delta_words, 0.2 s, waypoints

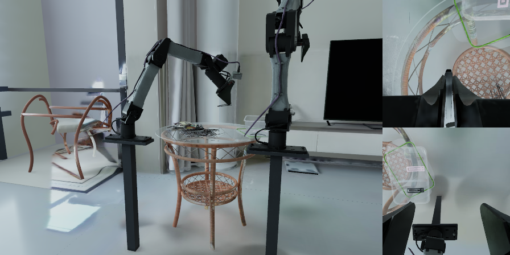R 432 -91 1147, 21 81 55, 95 -4 -30, 87. L 197 108 1324, 69 72 1, -22 23 -95, 8. Camera 252, 0 18 98, 100 0 0

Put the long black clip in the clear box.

R right 0 L right 38 down 2 near 21 tipaway 1 ccw 1 close 5
